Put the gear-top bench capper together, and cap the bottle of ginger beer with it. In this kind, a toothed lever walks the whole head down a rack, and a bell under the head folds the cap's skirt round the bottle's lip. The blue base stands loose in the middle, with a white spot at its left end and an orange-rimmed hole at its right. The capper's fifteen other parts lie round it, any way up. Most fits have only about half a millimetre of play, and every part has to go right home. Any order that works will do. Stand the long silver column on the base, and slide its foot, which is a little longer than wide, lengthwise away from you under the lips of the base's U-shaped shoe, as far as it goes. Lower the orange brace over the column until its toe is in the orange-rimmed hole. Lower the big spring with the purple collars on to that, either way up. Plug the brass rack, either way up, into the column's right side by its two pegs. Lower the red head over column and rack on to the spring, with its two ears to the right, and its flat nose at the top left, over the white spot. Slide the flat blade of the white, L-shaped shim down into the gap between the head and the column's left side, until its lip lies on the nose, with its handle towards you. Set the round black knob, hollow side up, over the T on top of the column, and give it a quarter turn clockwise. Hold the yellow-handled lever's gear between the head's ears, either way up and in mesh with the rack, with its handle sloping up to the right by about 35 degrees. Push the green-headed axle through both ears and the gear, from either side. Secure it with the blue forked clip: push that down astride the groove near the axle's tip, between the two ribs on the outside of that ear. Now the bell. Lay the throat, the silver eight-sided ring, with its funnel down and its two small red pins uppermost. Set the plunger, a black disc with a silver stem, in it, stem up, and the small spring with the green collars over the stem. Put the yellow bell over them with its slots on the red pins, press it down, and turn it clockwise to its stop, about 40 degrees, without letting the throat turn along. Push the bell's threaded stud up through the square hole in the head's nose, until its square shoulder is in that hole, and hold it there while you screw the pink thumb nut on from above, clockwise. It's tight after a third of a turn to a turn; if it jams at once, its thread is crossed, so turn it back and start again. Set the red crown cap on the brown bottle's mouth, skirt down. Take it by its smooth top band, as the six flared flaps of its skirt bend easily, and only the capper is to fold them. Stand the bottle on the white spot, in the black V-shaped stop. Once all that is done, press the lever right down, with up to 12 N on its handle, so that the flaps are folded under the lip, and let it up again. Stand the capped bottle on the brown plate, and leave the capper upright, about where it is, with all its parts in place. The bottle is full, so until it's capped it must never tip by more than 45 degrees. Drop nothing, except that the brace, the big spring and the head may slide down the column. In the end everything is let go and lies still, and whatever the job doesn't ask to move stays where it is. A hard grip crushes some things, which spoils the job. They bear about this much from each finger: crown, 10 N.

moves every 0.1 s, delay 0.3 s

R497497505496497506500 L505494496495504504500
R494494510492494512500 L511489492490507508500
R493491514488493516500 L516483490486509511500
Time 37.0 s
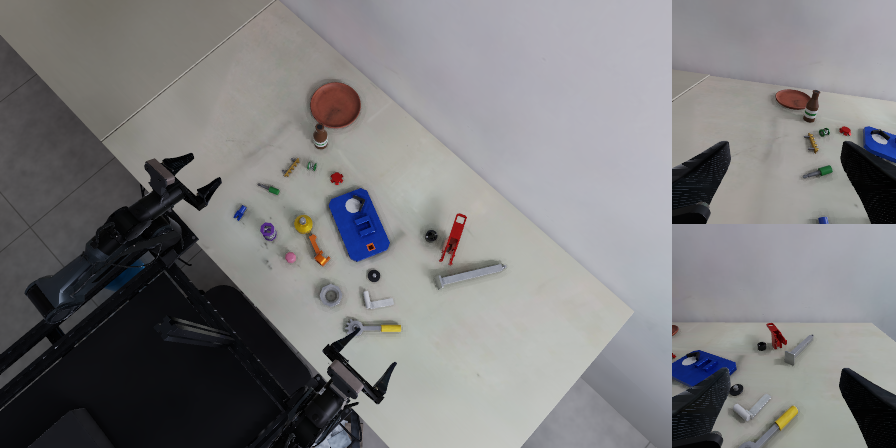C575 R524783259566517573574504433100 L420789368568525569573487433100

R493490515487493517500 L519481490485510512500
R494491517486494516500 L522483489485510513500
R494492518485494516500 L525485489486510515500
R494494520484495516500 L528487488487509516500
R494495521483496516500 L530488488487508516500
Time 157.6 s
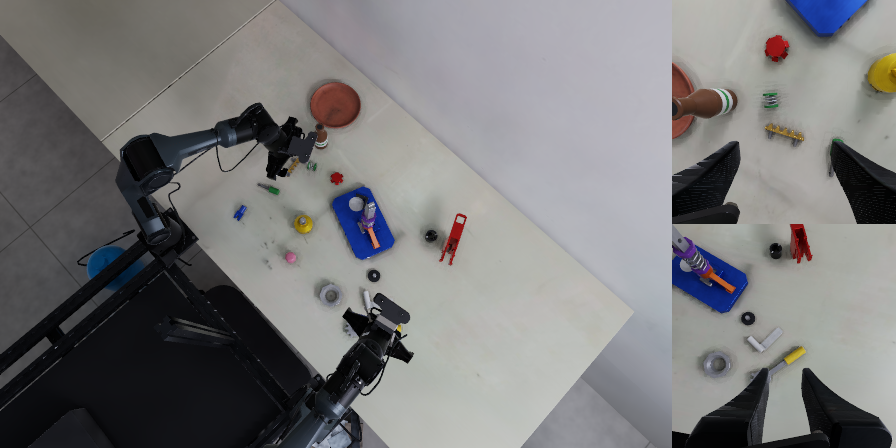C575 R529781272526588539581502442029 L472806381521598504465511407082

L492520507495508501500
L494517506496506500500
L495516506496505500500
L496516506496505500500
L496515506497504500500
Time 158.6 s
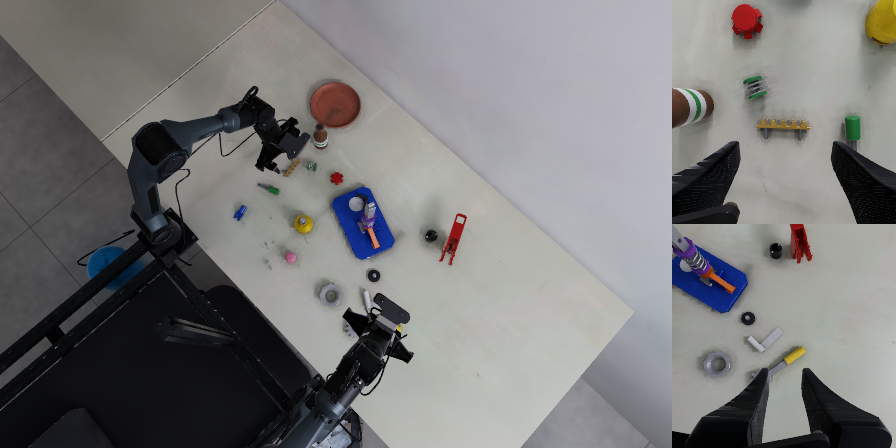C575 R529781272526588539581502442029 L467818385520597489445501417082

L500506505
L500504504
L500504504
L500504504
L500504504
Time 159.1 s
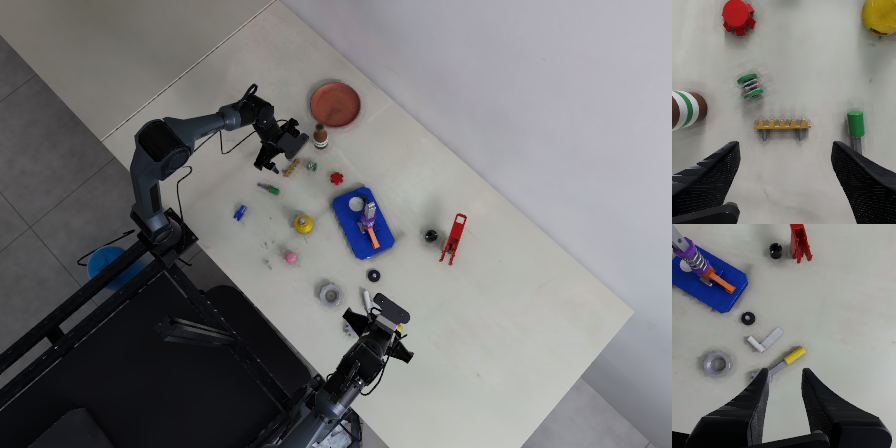C575 R529781272526588539581502442029 L466820386520597486441500419082

L501504504
L501502502
hold
hold
hold
hold
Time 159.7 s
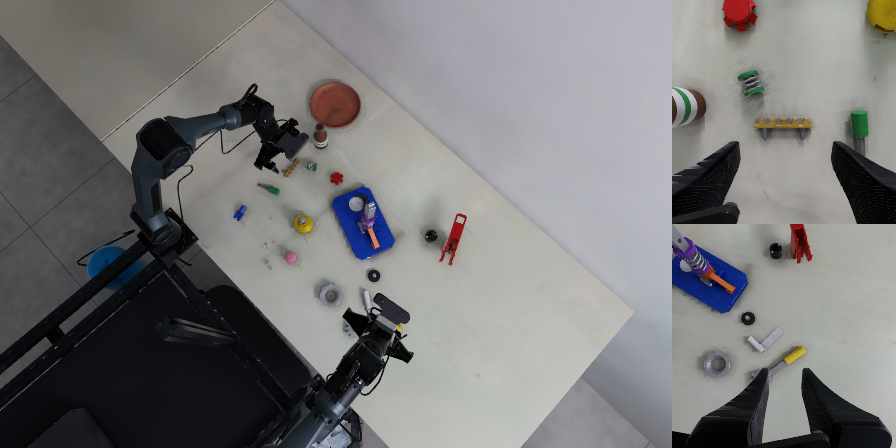C575 R529781272526588539581502442029 L466821387520597485442500419082

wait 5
L503509498
L505515497
L505519496
L504519493
L502516491
L501514491
L500513492
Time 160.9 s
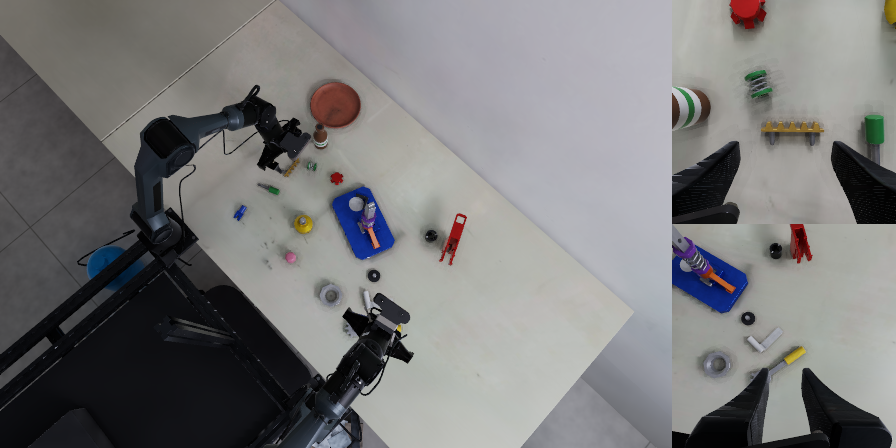C575 R529781272526588539581502442029 L468824388521597487443501418082

L499511493
L499511492
L499512492
L499512492
L499509492
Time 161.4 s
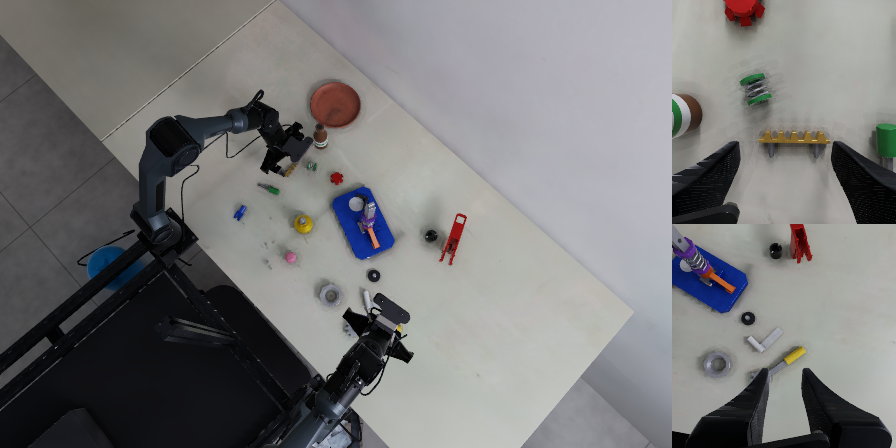C575 R529781272526588539581502442029 L469828387522597487443502418082

L498506493
L498504493
L497504493
L497504493
L497504493
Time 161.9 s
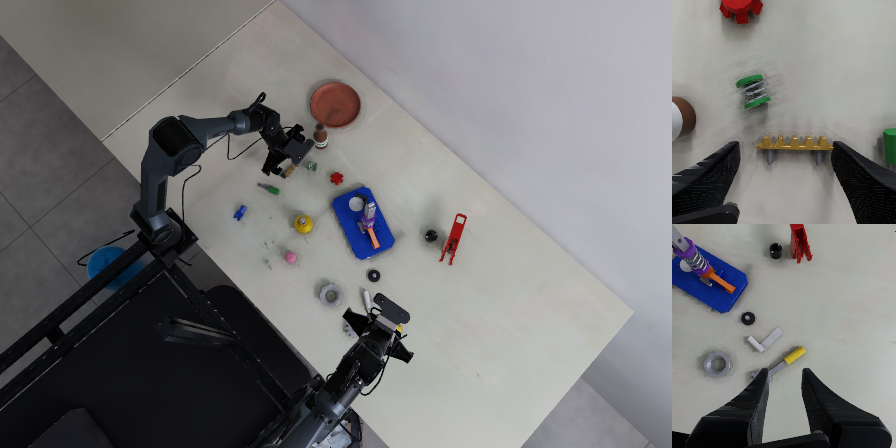C575 R529781272526588539581502442029 L470831387522597487443502418083

L498503494
L499502497
hold
hold
hold
L500500500500500500460
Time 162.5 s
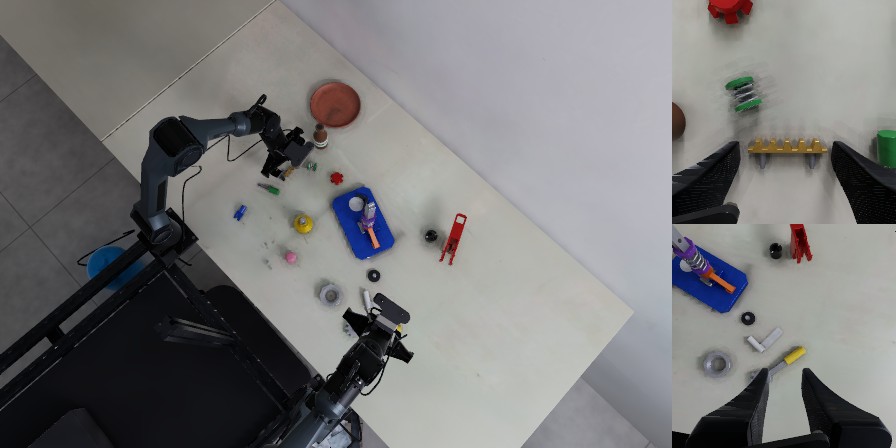C575 R529781272526588539581502442029 L469831385520597486442500418083

L500500500500500500460
L500500500500500500460
L500500500500500500460
L500500500500500500460
L500500500500500500460
L499495500
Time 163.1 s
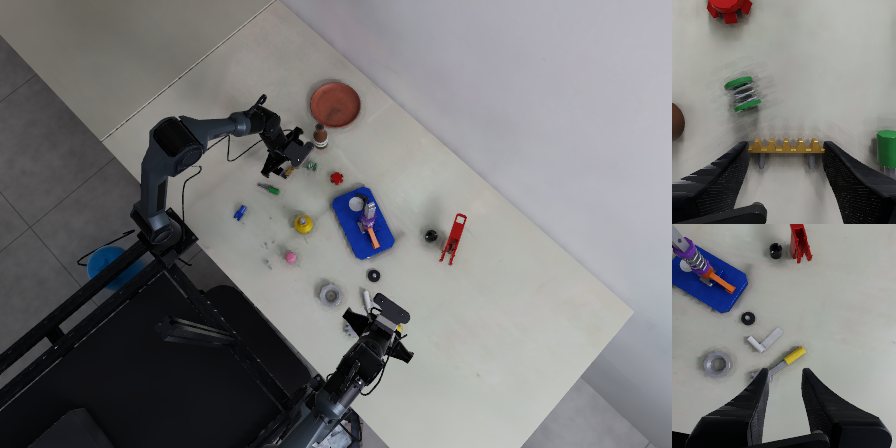C575 R529781272526588539581502442029 L469831385520597486442500418066

L498491501
L498478501
L499465501
L499470502
L500479504
L500489504
L500492504
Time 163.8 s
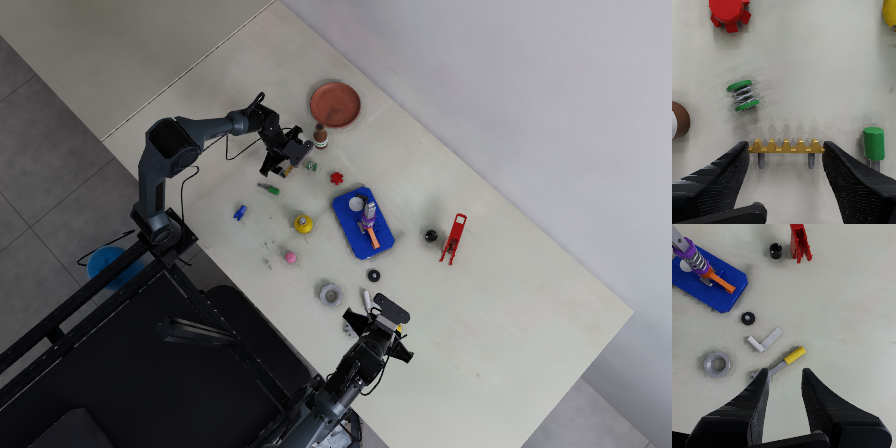C575 R529781272526588539581502442029 L469827384520597485442500418066

L500492505
L500492505
L500493504
L500495502
L500498501
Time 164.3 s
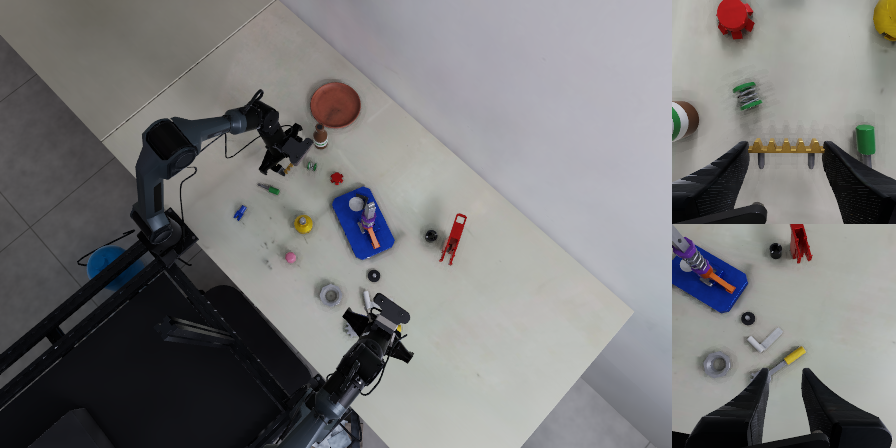C575 R529781272526588539581502442029 L469824385520597485442500419066

hold
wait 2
R494501508501500505500 L504493487496498499490
R488503516503500510500 L507485474492496497490
R483504523504500514500 L509480465489494496490
R481505525505500516500 L511480457487493496490
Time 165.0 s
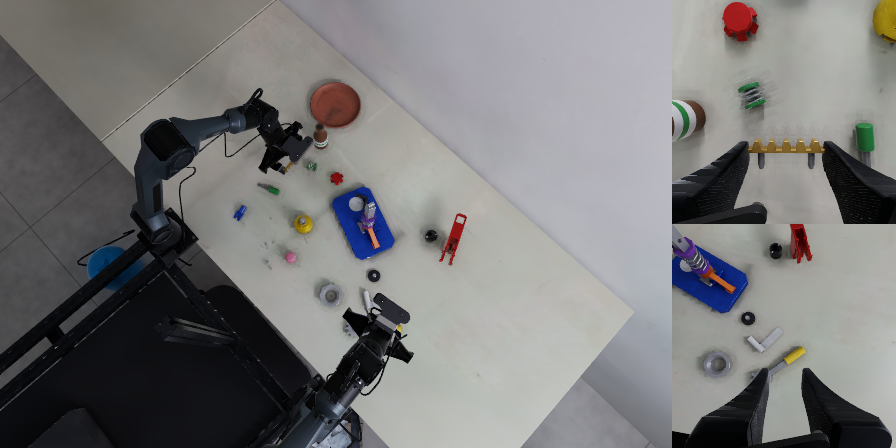C575 R529781273526588540581502442029 L469823385521597486442500418066

R480505526504501517500 L509482454487493496490
R480504526504501517500 L509483453486494496490
R480504526504501517500 L509482454486494496490
R480505525505500516500 L509482454486494496490
R480504525505500516500 L509482455487493496490
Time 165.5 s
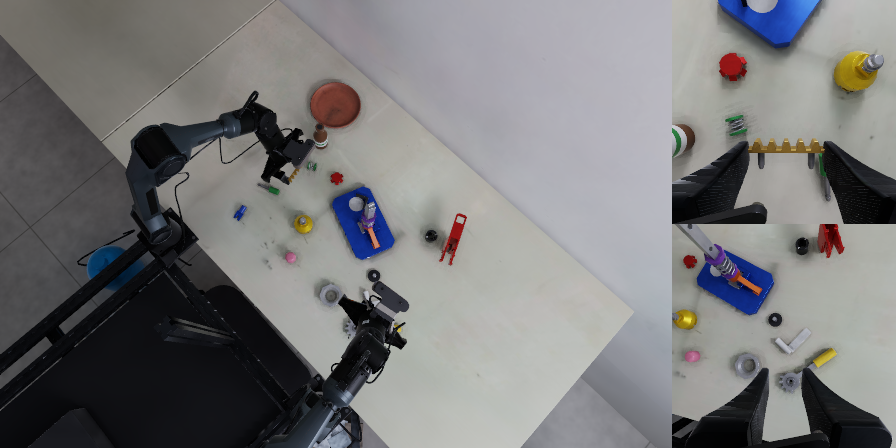C575 R523782281510589545580520443029 L473814373528593477449494414066

R481504526505500516500 L509481455487493497490
R481503527505500516500 L509481455486493497490
R482503528505500516500 L509481455486493497490
R482502528506500515500 L509481455486494496490
R483502528506500515500 L509481456486494496490
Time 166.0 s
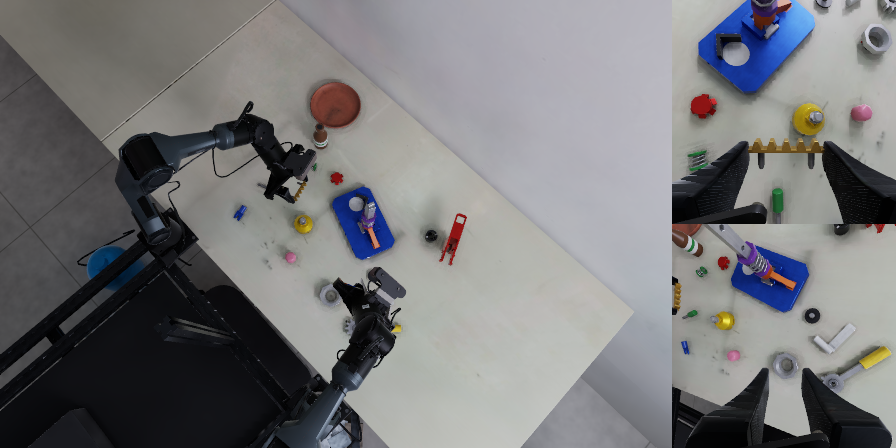C575 R515784291491586550572540443029 L477805357536587466456484412066

R483502528506500515500 L509481457486493496490
R480503532507500518495 L506489470490495498490
R477503536508500520495 L503496484495496499490
R475503539508501521500 L502501494498498500490
R474503539508501522500 L501502497
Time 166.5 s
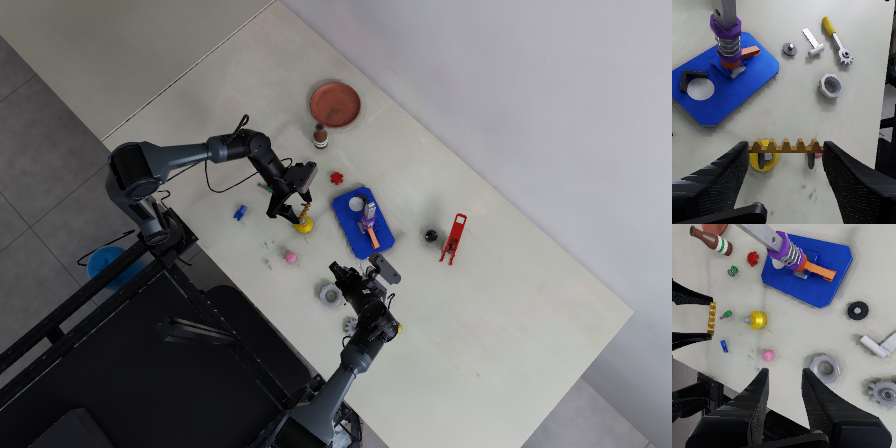C575 R507786301473579555561559446028 L481796340544578455461471413066

R483502527506501515500 L501502498
R485501524505500514500 L501503498
R485502523505500513500 L501502498
R484502524505500514500 L501502499
R488500517504500510500
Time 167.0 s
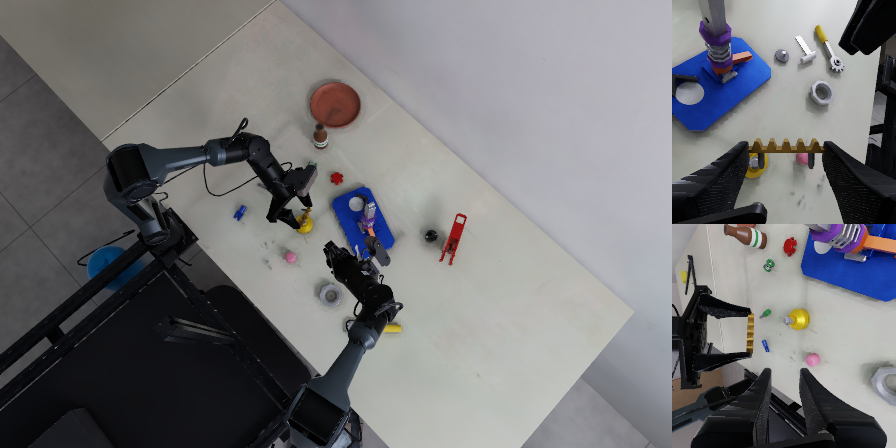C575 R498788315454564562542577452025 L481795338544577453462469413066

R491499515504500508500
R491499513504499507500
R491500513503499507500
R491499511503499507500
R491498509503499507500
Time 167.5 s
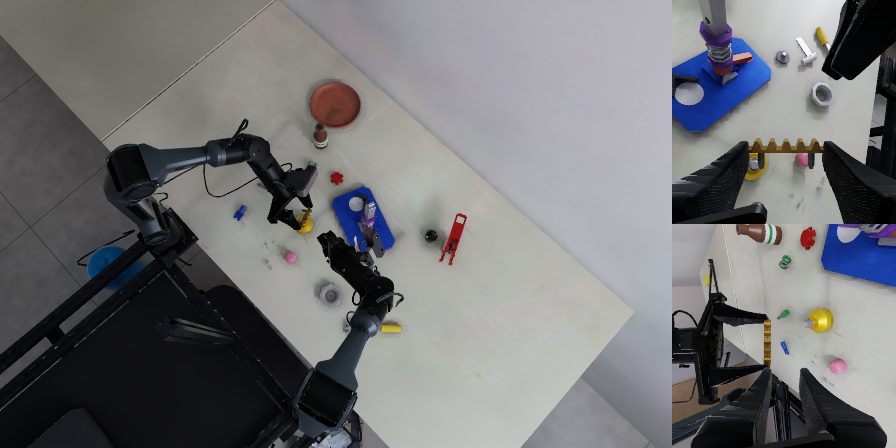C575 R494790322447554566530584455025 L481796338545576453463468413066

R491498509503499506500
R491498508503498506500
R491499508502498506500
R493498506502498505500
R495497503502499504500
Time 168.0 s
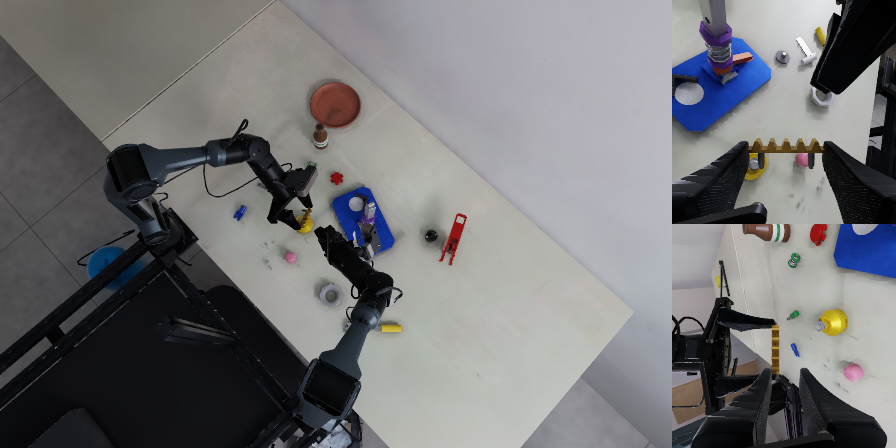C575 R492790326444548567523587457025 L481796338545576453463468413066

R496497502502499502500
R496497501
R496498500
R497498500
R497498500
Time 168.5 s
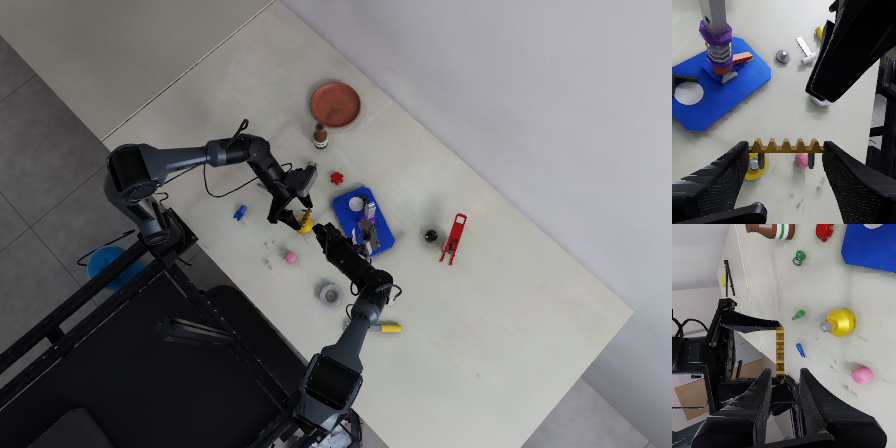C575 R490791328443546568520588458025 L481796338545576453463468413066

R498499500
hold
hold
hold
hold
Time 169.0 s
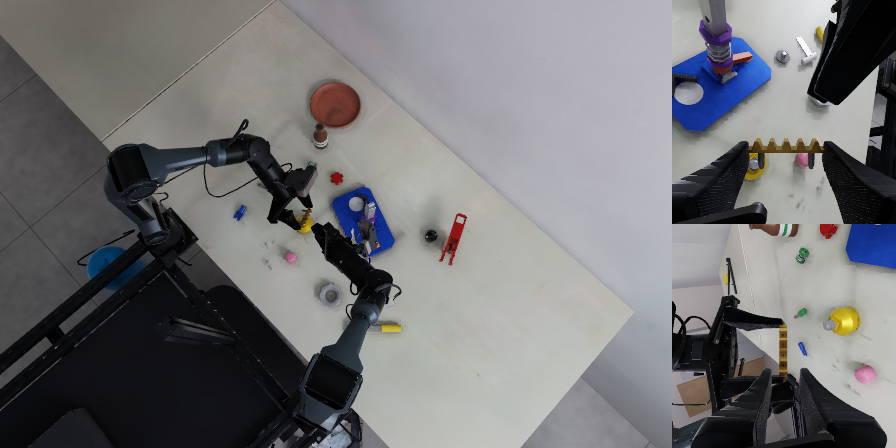C575 R490790328442544568519589459025 L481796338545576453463468413066

R494503506
R489506510500499500500
R488508513
R492507513
R496506511
R498505510
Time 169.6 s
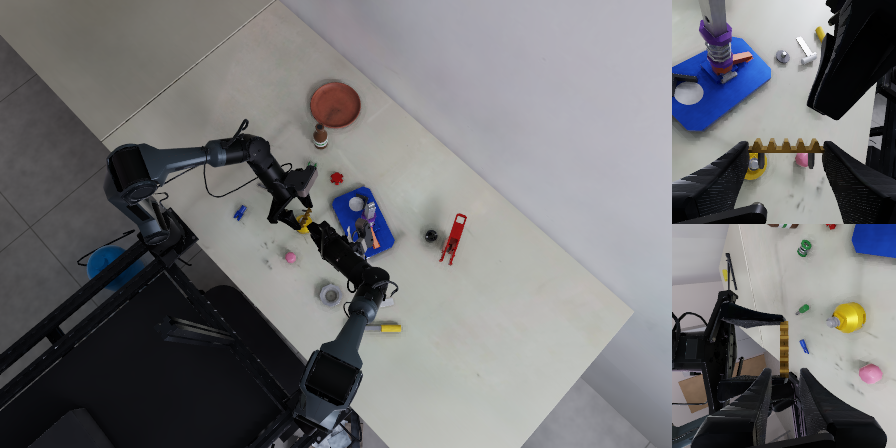C575 R486791329440544567519589459025 L481796338545576453463468413066

R498504509
R499504507
R499504507
R499504508
R499504508
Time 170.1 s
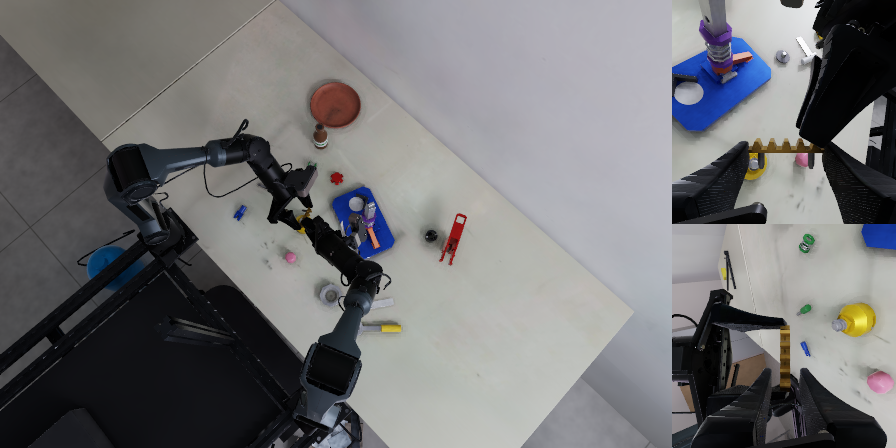C575 R483793333439544566519589459025 L481796338545576453463468413066

R500503506
R502501503
R503501502
R503501502
R503501502
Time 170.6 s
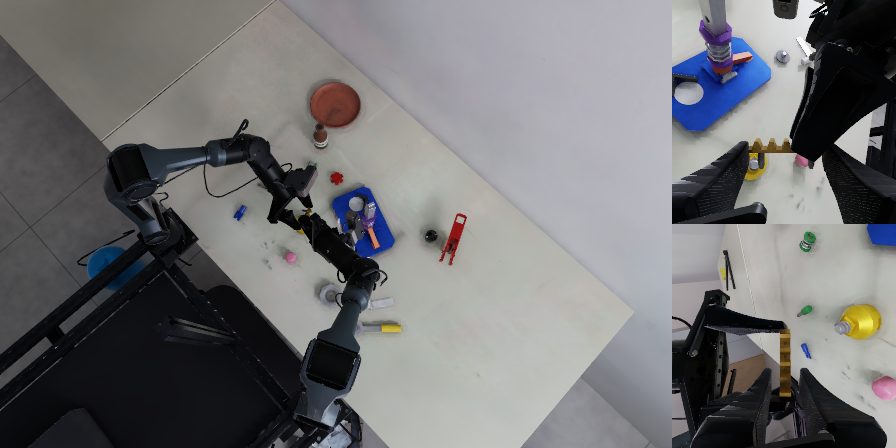C575 R482795335439544566519589459025 L481796338545576453463468413066

R503501502
R503500502
R502500501
hold
hold
hold
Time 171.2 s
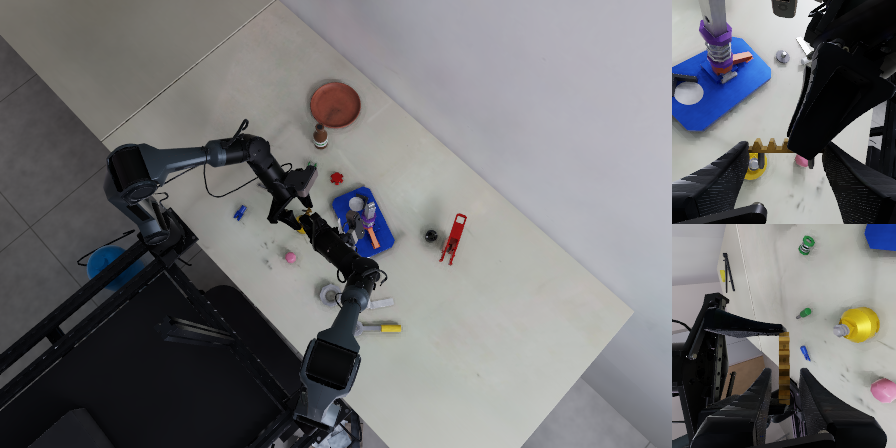C575 R482795335441544567520589459025 L481796338545576453463468413066

R500500500500499500476
R500500500500499500476
R499499500500499500491
R499500499500499500492
R499500499500499500492
R499500499500499500492
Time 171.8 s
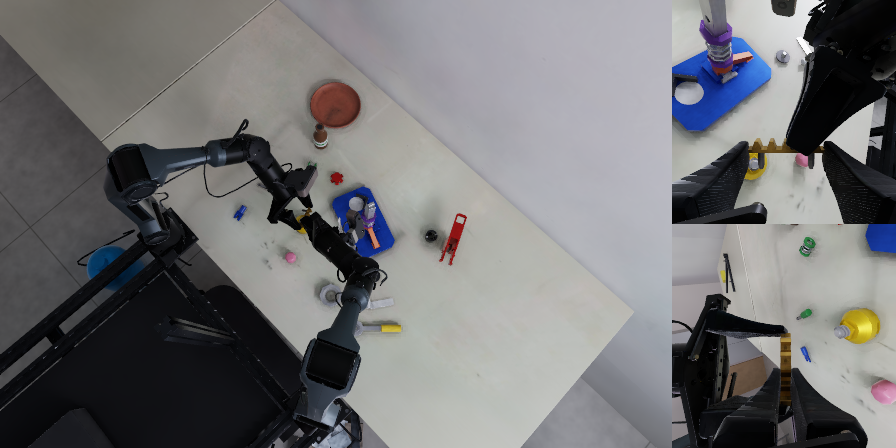C575 R482795335441544567520589459009 L481796338545576453463468413066

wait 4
L500500500500500500514
L500499500500500500513
L500499500500500500510
hold
hold
hold
L495491505
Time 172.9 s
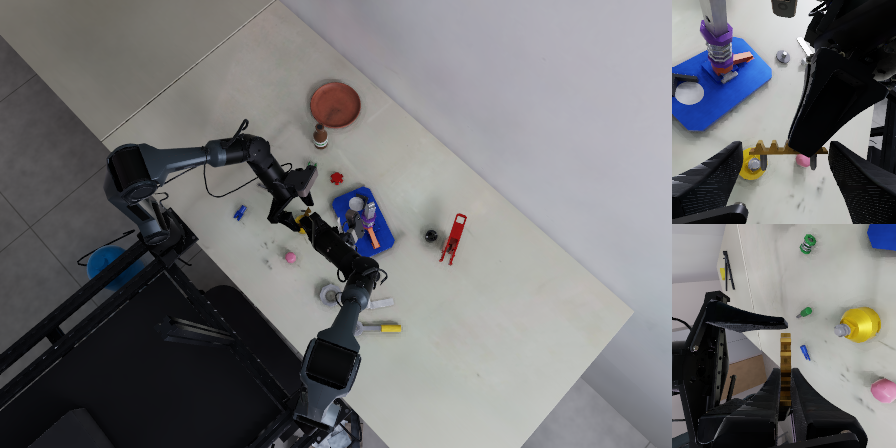C575 R482795335440544566520589459009 L481796338545576453463468413077

L490483510
L485475513
L483471516
L487480511
L491489505
L495495502
L497497501
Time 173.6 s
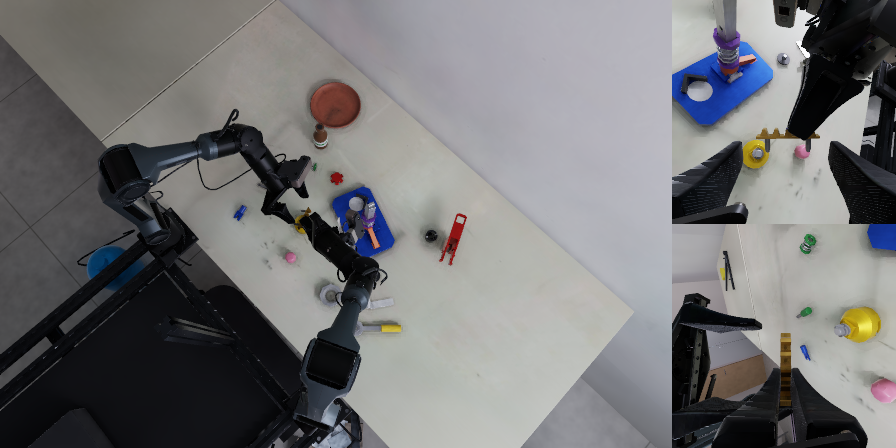C575 R482795335440544566520589459009 L478789342546576453463468413077

L497497501
L497497501
L498497501
L499497501
hold
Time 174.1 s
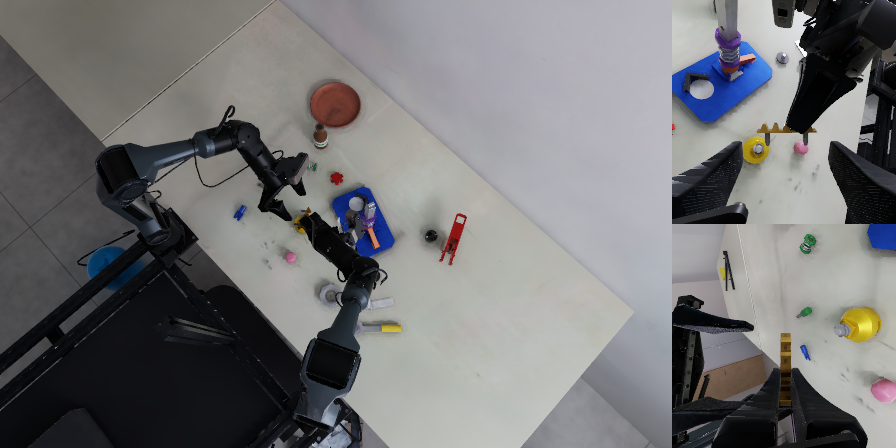C575 R482795335440544566520589459009 L477788342545576453463468413077

hold
hold
hold
R508500499496505505492
R516499498492510510492
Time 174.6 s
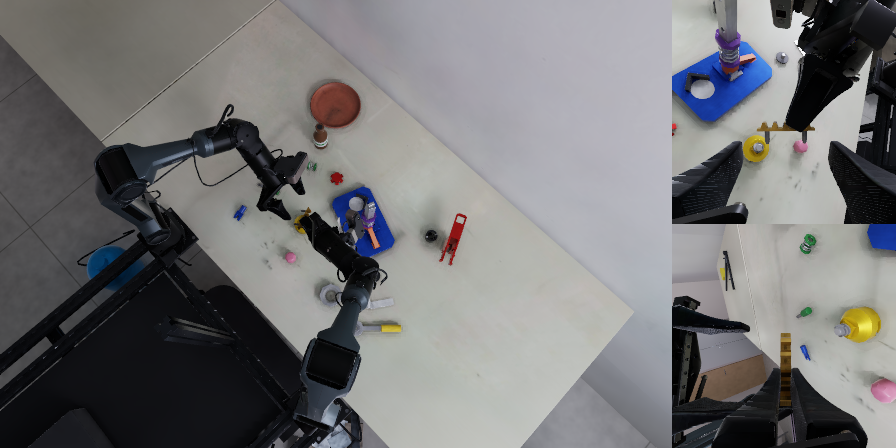C575 R482795335440544566520589459009 L476787342545576453463468413077

R522499496489513515492
R525498495488515517492
R523497494488514518492
R522496494489514518492
R521495493489514518492
R521495493489514518492
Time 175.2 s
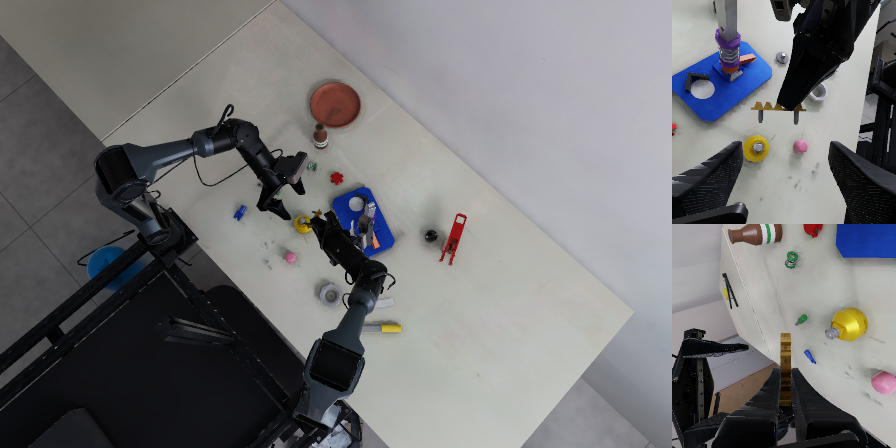C575 R489795335444544570502585448009 L476787342545576453463468413077

R522495493489514518492
R522495493489514518492
R521495493489514518492
R521495492489513518492
R520495492489513517492
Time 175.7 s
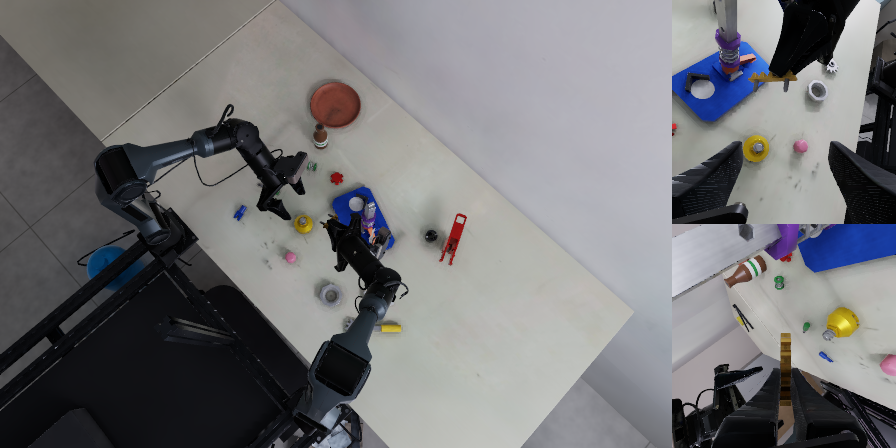C575 R499795333449543575472573438009 L476787342545576453463468413077

R521495492489513517492
R521494493489513517492
R522494494489513517492
R523493495490513516492
R523492495490513516492
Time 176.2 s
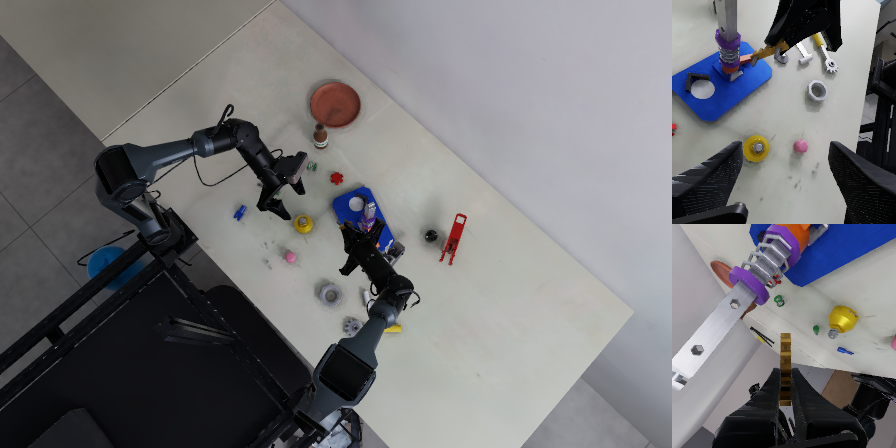C575 R509795331455544578443553437009 L476787342545576453463468413077

R523493494490513516492
R522493494489513517492
R522494494489513517493
R522495494489513517492
R522496494489513517492
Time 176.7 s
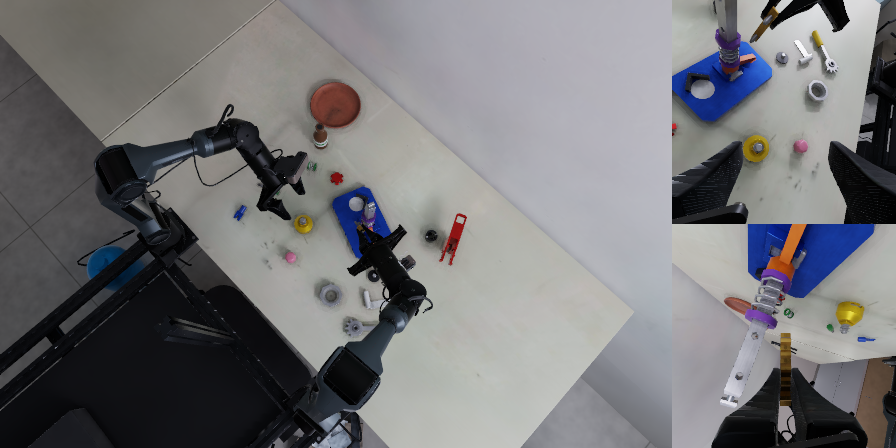C575 R518794329461547579422530445009 L476787342545576453463468413077

R522497494489513517492
R515498496492509512492
R505501502495504507492
R497503507498501503492
R495504509
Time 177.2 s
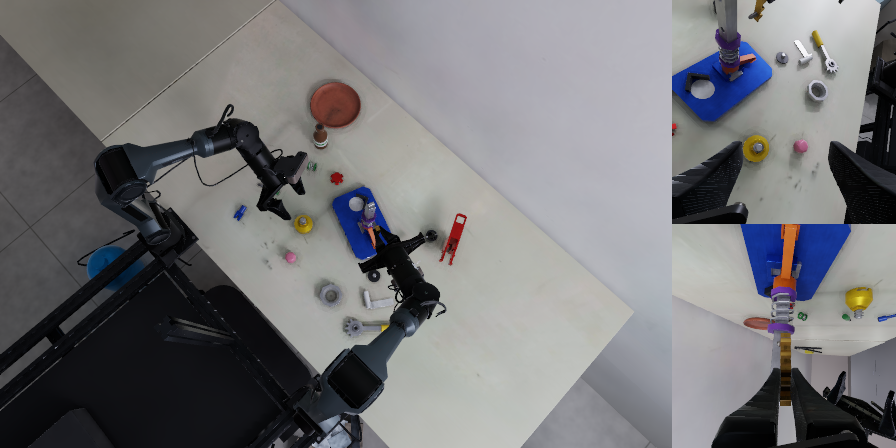C575 R528792327466550580409505459009 L476787342545576453463468413077

R496503508
R498501508
R499500509
R499501510
R499501510
